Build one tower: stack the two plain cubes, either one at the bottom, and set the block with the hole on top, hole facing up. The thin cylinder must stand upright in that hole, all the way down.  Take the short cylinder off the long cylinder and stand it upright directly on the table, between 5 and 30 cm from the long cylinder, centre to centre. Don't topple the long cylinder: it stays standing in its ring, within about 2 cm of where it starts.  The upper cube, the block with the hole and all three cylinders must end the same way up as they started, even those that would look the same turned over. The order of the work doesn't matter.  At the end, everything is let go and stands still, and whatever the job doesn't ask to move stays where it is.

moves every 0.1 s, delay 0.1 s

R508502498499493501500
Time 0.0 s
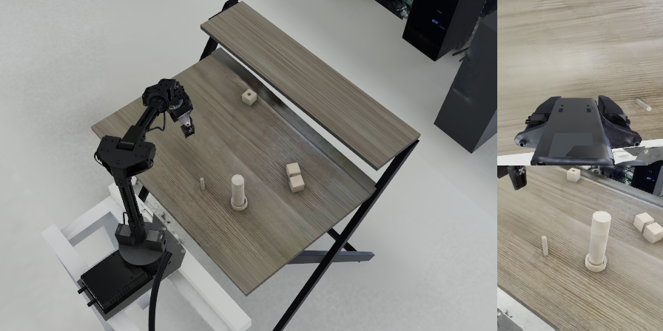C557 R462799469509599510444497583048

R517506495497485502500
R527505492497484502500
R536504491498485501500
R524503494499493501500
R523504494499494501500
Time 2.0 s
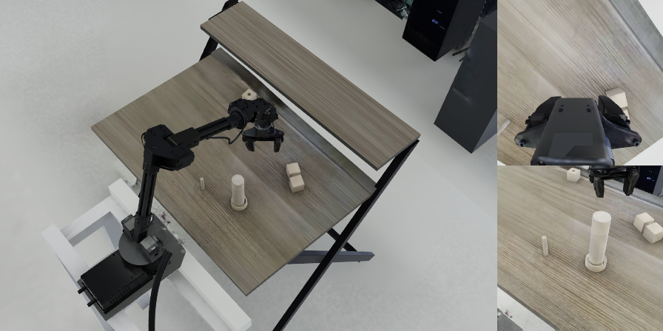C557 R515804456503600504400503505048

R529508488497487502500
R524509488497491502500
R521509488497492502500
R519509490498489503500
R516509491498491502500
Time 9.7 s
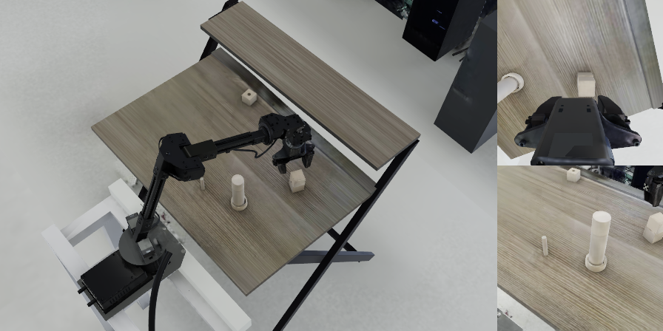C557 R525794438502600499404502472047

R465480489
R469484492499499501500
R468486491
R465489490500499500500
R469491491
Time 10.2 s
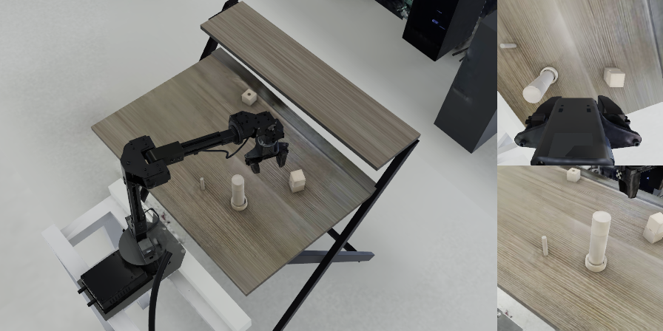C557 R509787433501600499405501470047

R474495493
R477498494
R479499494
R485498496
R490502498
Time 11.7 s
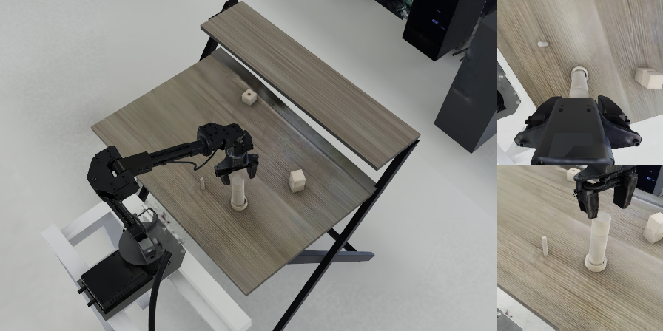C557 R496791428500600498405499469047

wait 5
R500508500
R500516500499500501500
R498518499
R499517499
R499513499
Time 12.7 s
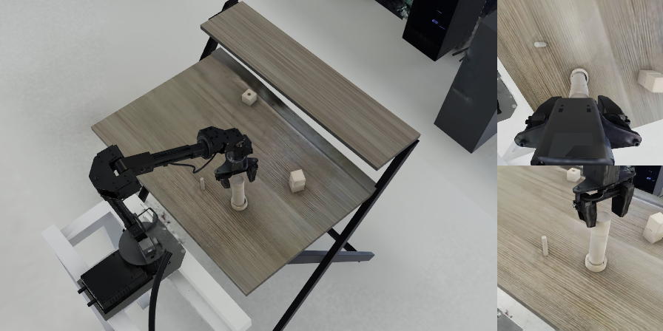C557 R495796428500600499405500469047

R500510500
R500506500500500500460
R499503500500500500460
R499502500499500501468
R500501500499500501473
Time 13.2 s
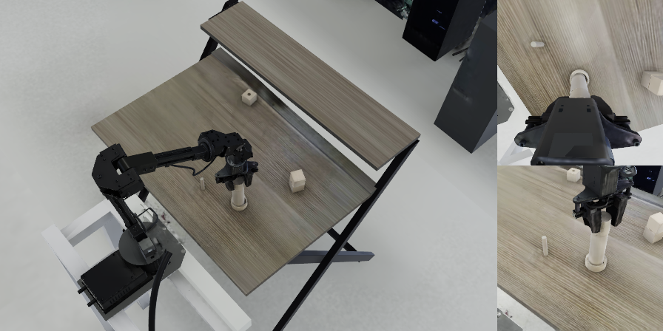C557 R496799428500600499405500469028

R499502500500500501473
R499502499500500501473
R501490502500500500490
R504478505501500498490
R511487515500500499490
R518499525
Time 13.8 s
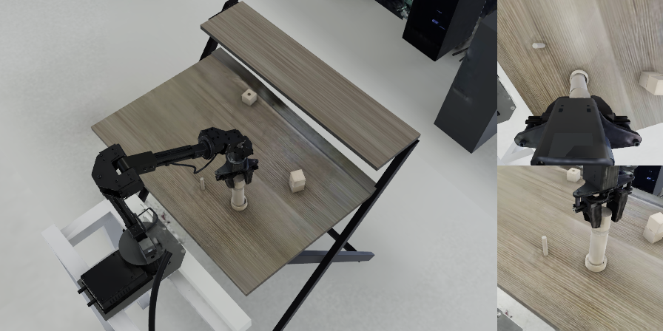C557 R497795431502600500405502470028

R514505519499500502490
R513511518
R517514522500500500490
R515516521
R515520519
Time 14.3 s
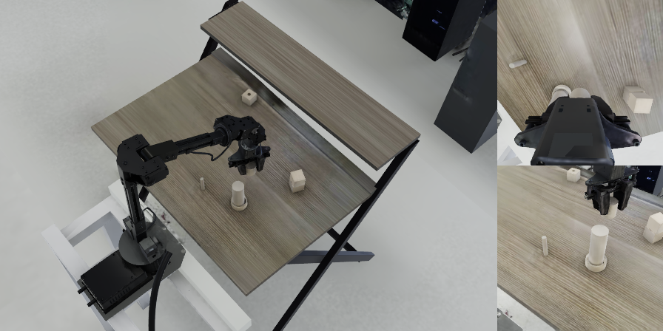C557 R504801441499600497405498469028

R516524519
R512521515
R508519511
R506517509
R505517507502500500490
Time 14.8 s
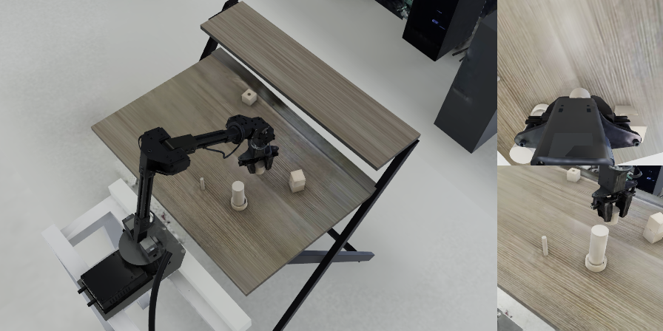C557 R508812448499600498405498469028

R503514504
R502510501500500500490
R500509500
R500508500
R500507500
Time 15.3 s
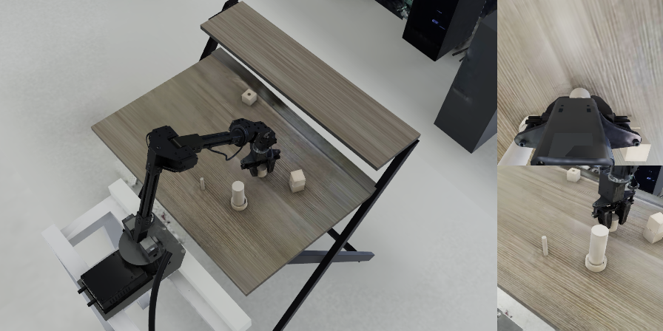C557 R509817449500600499405500469028

R501507499
R501506500
R501505500
R500505500
R500503500
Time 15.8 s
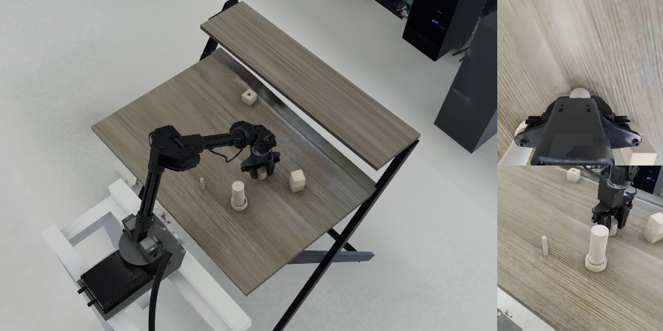C557 R509820449500600499405500469028

hold
hold
hold
R501501500500500500514
R500500500500500500513
R501500500500500500510
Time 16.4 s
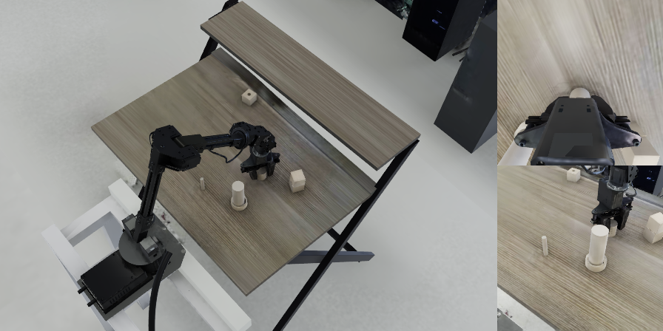C557 R509821449500600498405499469039

hold
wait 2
R503486499501501499509
R505473499502502499509
R500472511506507498505
R496475525510512497500
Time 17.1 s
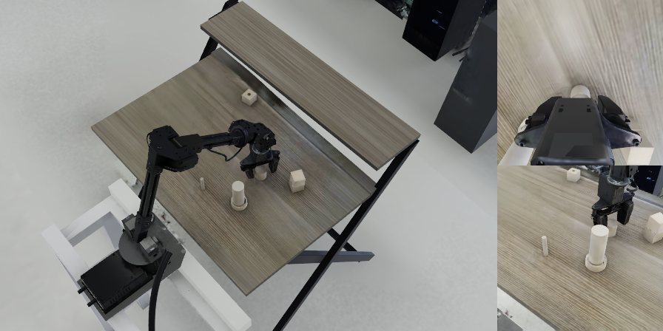C557 R510815451501600502404502473047

R493485531509514498500
R491491535509513499500
R491493536510513498500
R493492536510514498500
R494494536509513498500
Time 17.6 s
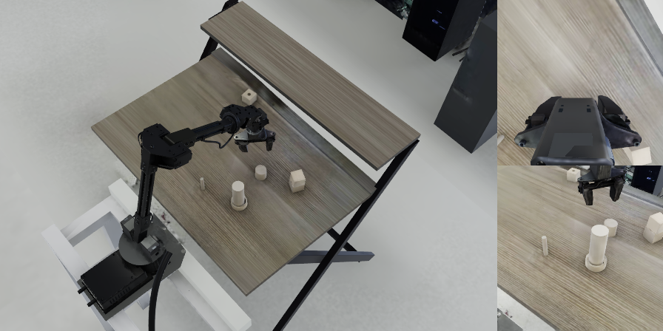C557 R506809466506598517400506501047

R495495536509513497500
R493496536509513497500
R493496536509513497500
R493497537509513497500
R493498537509513497500
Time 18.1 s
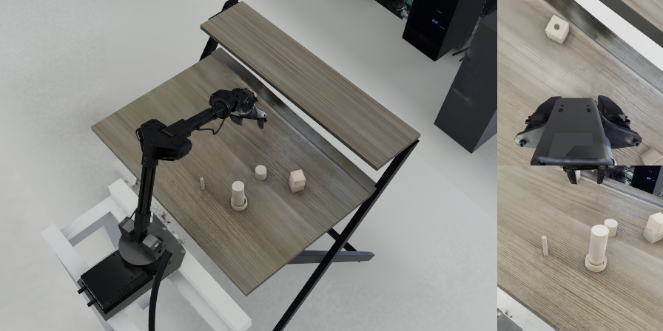C557 R503807484516594531405507529047

R492499536509512497500
R492499536510512497500
R495500521505507498500
R496500518505507498500
R497500521507511498500
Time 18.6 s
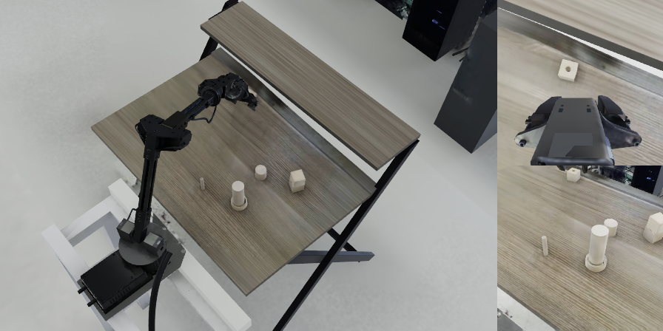C557 R501807497526588539413504550047

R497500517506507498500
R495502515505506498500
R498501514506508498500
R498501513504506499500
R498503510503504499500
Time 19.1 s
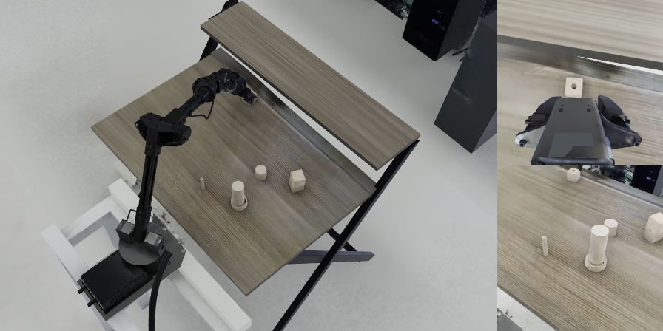C557 R499808504534584543421500562047

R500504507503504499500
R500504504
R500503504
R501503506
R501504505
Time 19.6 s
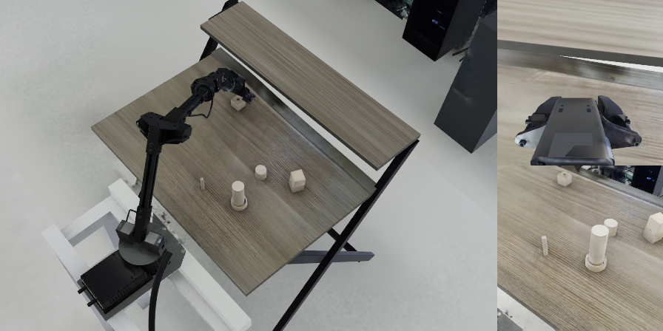C557 R499811506536583543424499565047

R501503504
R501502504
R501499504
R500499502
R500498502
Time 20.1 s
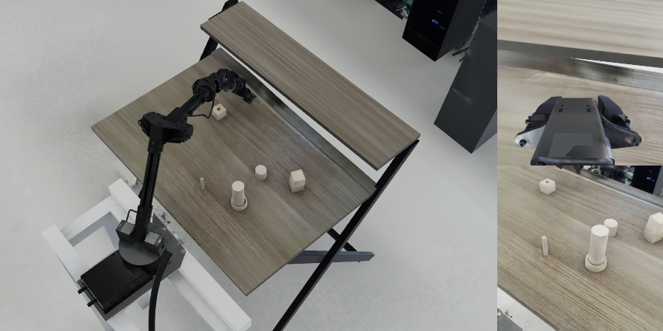C557 R500812507536583543424499565047

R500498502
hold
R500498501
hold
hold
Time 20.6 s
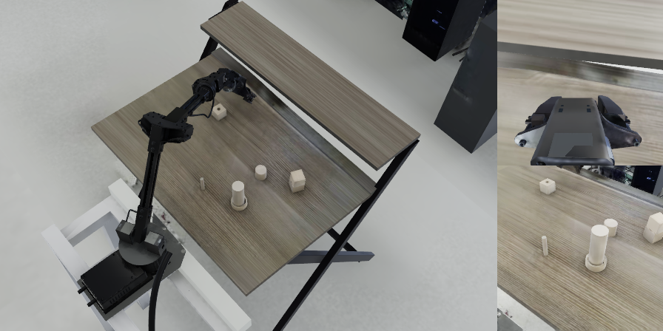C557 R500812507536582543424499565047

hold
R495498498495502505500
R490497495490504511500
R484495492489505513500
R482496491489505513500
R479491489489506513500
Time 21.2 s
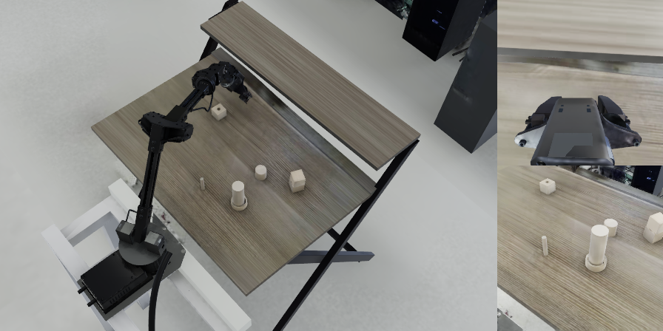C557 R495810505526592529429497571047

R477487489490505511500
R477492489489505512500
R479498489489505513500
R487500493493503508500
R490504493493503507500
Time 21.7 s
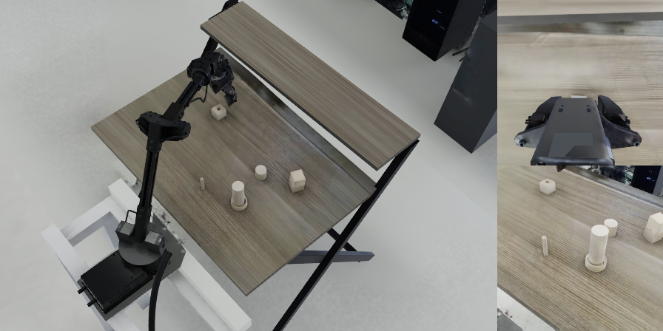C557 R486808500510599512435498576047

R487504493492503509500
R490502495494502507500
R494505497496502504500
R495507497496502504500
R496505497497501504500
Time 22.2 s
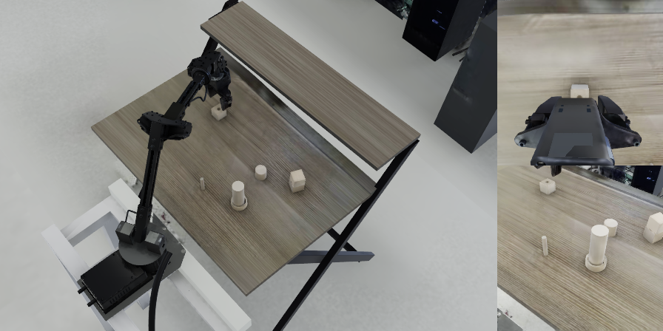C557 R483810498502600503438499579047

R497505498498500503500
R497505497
R498507497
R498507498
R498507497
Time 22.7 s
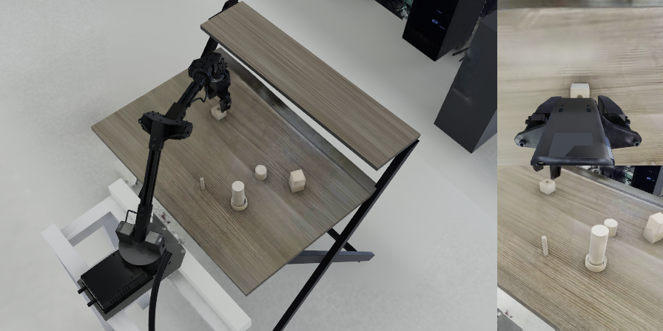C557 R483812498501600502438500579047

R498507498
R498505498
R498503499
R498503499
R499502498
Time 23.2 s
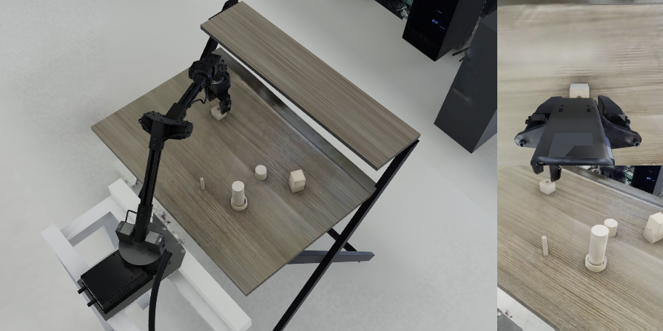C557 R483813498501600501438500579047

R498502499
hold
hold
hold
R503507498500501500500
R506512497
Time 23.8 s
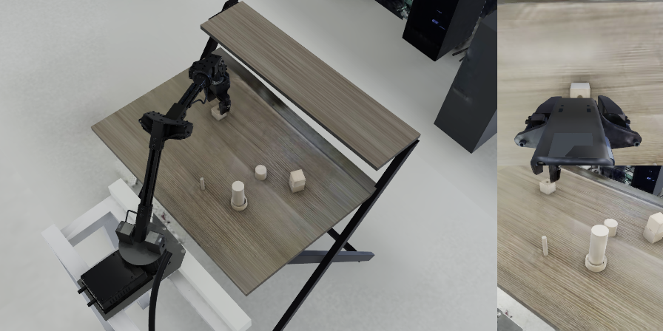C557 R482814498500600501438499579047

R504515497500501500500
R503516498
R501513499
R501509500
R502505500500501500460
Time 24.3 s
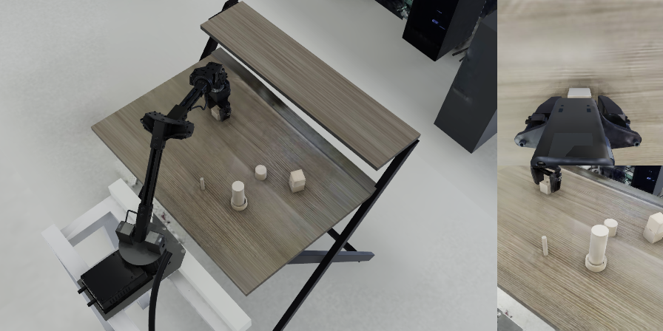C557 R482821497500600501438499579047

R501501500500501500460
R501500500500500500467
R502499500500500500472
R502499500500501500472
R502500500500501500472
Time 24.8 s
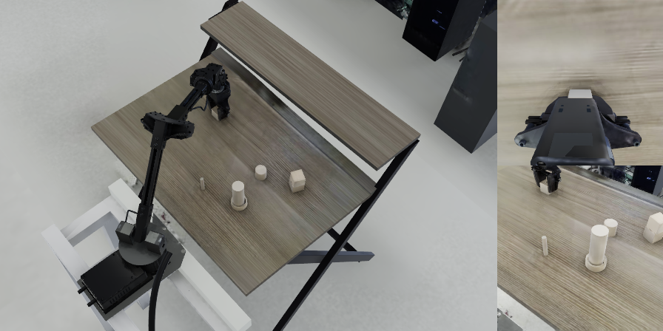C557 R482821497500600501439499579029

R503489497500495500490
R505480494501490500490
R514478487502487500490
R522478477501486499490
R526482472500487499490
R526484471500487500490
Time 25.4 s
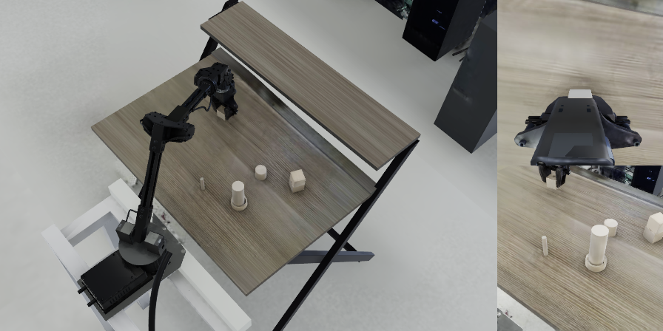C557 R489814490500600501422499562029

R519488479500491500490
R519489479500492500490
R520489475500488500490
R518491478500491500490
R519490478501492500490
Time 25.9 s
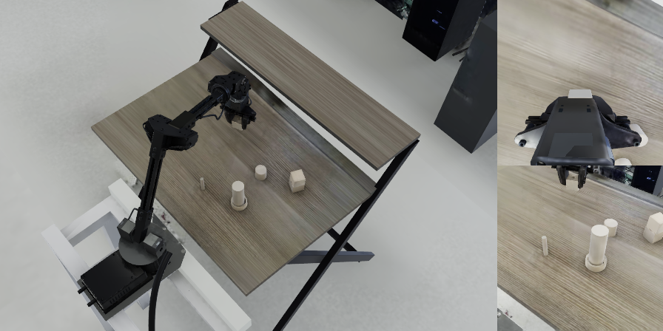C557 R499810479500600500411500545029

R521490474500488500490
R517491478500491500490
R520490477500492500490
R521491474500488500490
R517491479501492500490
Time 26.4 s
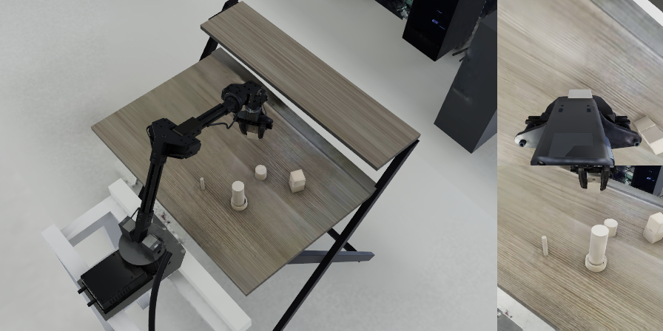C557 R508807469500600500403500523029

R519492477500492500490
R521492474500488500490
R516493477500491501490
R519491476500492500490
R521490476500488500490
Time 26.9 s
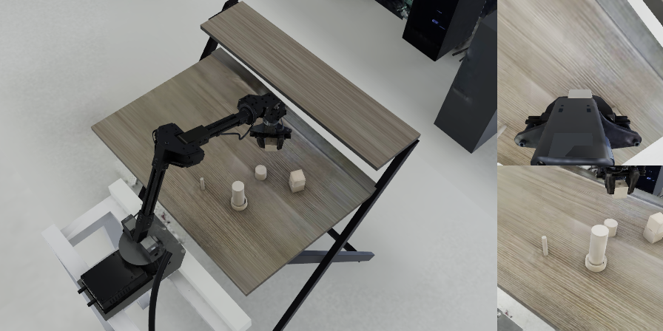C557 R517804459501600500400501504029

R518491480500492499490
R520494477500492500490
R520497475500487501490
R516498480500492501490
R514500482499493501490
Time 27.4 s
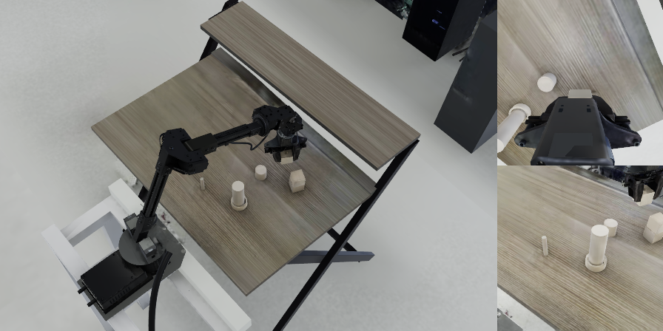C557 R526803447500600499401500486029

R512499485500491501490
R510499487500493501490
R510500487500496500490
R508503491500496500490
R506503494
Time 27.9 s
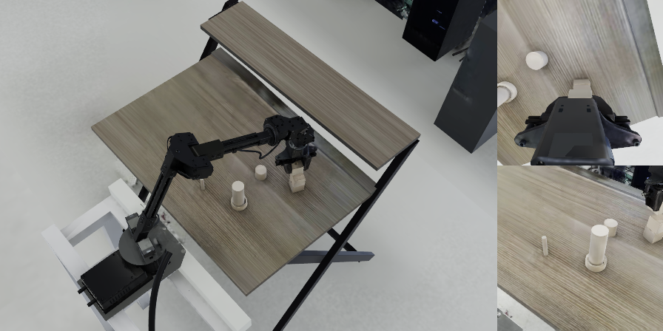C557 R530804442500600499404499472029

R504503496
R502503497
R500505498
R501505498
R500505498
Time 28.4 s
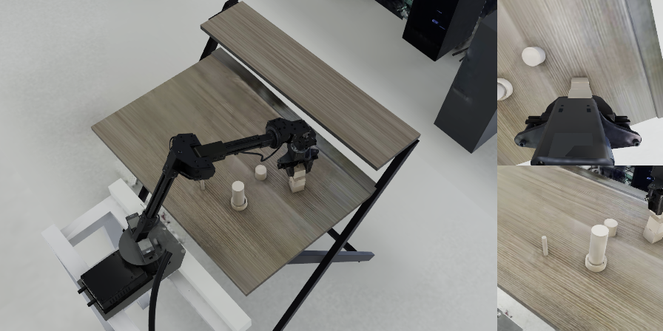C557 R531806442500600499404500472029

R500505498
R501503498
R501501498
R501500499
R501500499
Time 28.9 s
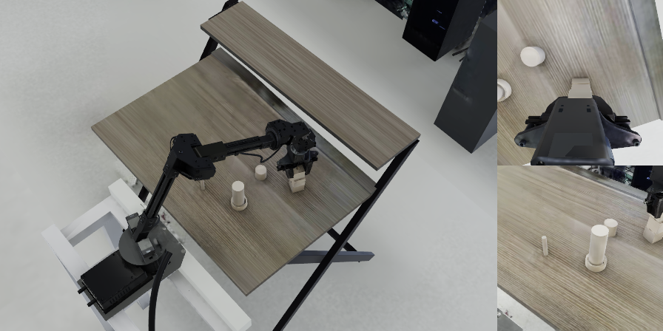C557 R531807441500600499404499472029

R501500498
R501499499
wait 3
R501500499500500501514
R500500500499500501513
R500499500500500500511
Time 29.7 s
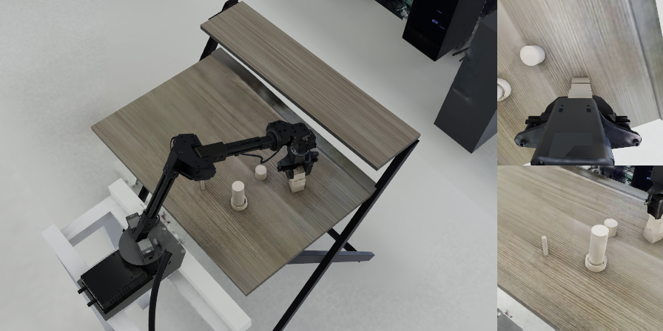C557 R531807441499600499404499472040

hold
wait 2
R501485501500500499507
R501472501501501498507
R494461502501499498500
R488455504500495498500
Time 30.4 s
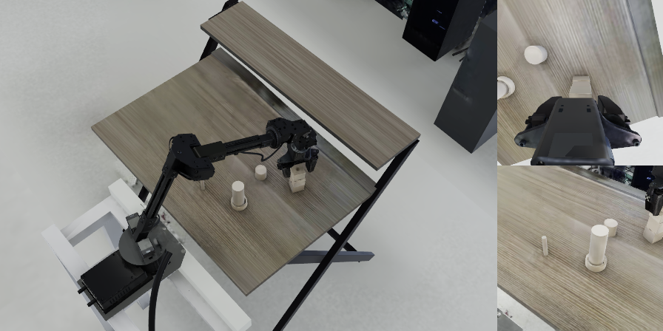C557 R530800441500600499404499472047

R478465503500496499500
R470477500
R467485501499498501500
R466493501499497501483
R463498501499497500483
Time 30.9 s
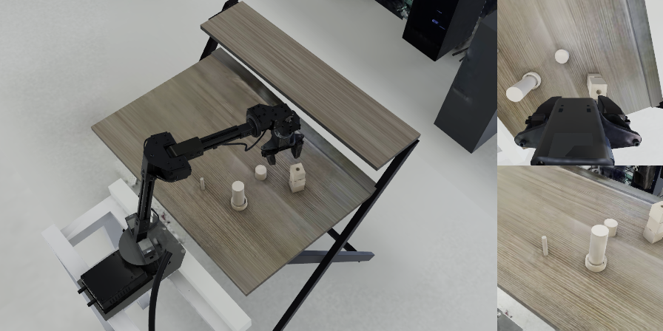C557 R518788440500600499405500468040

R466500502500498499490
R468503502500498498500
R466506500500497499500
R467506501500497499500
R468507501500498499500
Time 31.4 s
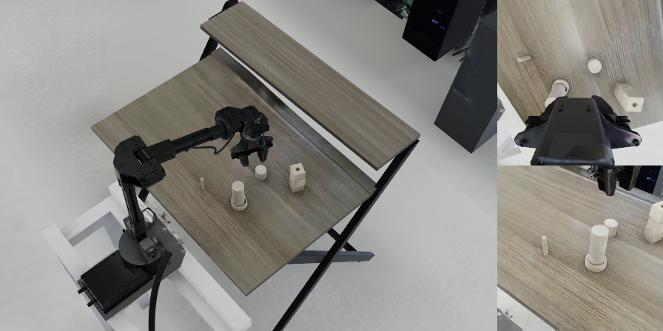C557 R501791440499600499406499465030

R466511501500497499500
R468511500500497499500
R469511500500497499500
R468514500
R471514501500497500500
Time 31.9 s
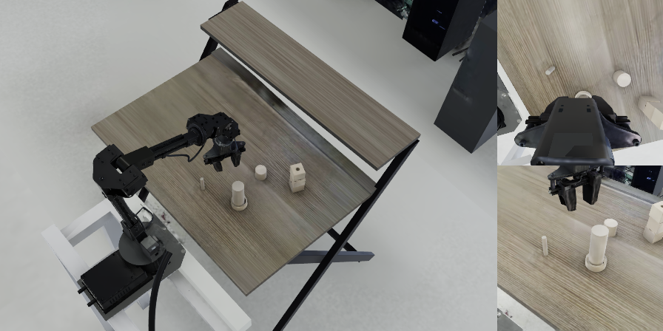C557 R485797440499600499407499463030

R475513500500496499500
R478513500
R481511500
R489506500500498499500
R493507500499497500500
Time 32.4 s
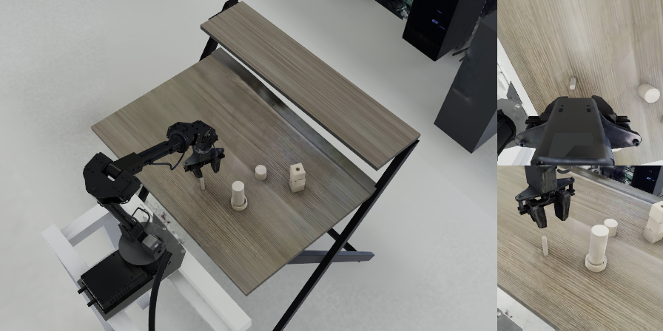C557 R475803440499600499408499460030

R495509500
R494510500
R494508500
R496506500
R498506500
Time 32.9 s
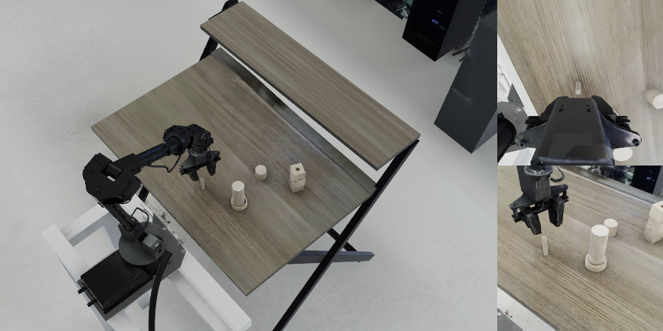C557 R473806440499600499409499459030

R499508501
R499508500
R499507500
R499506500
R499504500
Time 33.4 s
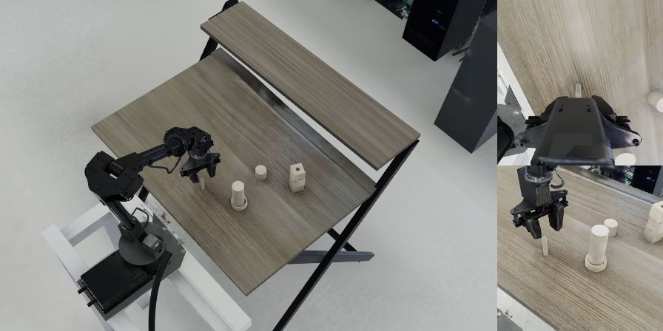C557 R473808440499600499409499459030

R499502500
R499502500
hold
hold
hold
hold
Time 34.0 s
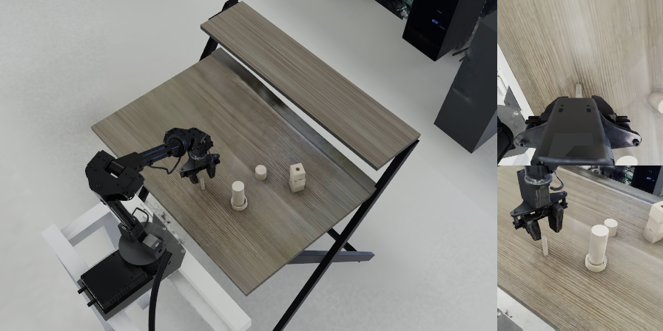C557 R473809440500600499409499459030

hold
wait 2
R500505501
R500508500
R500507499
R500506500
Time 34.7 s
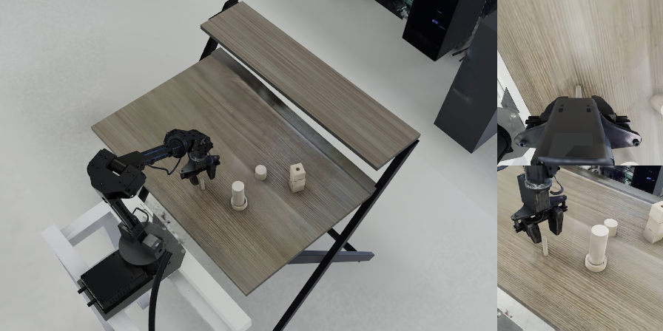C557 R473811440500600499409499459030

R500507500
R499508499
R499505499
R500504500
R500505500
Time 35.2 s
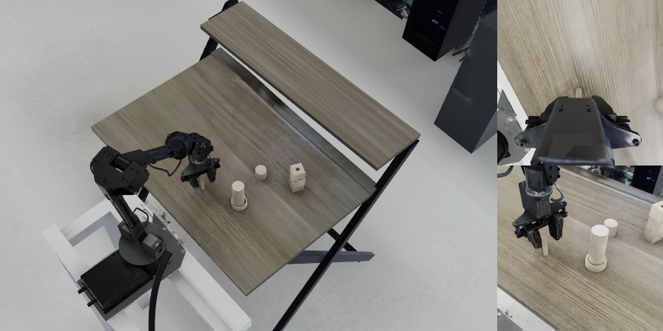C557 R473814440500600499409500459030

R499504500
hold
hold
hold
hold
R500500500499500500470
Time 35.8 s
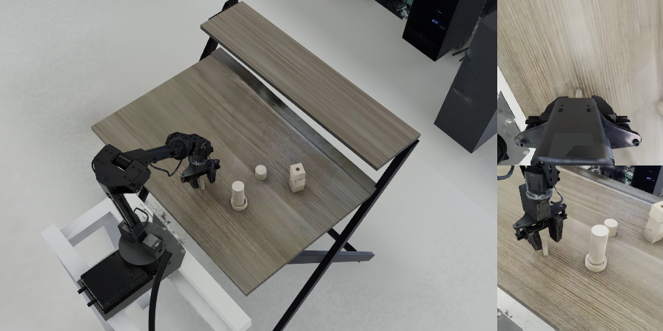C557 R473815440500600499409499458030

R500500499499500500470
R500500500500500500484
R500500500500500500494
R500500500500500500494
R500500500500500500494
R506489501497500498494
R511478503495500496494
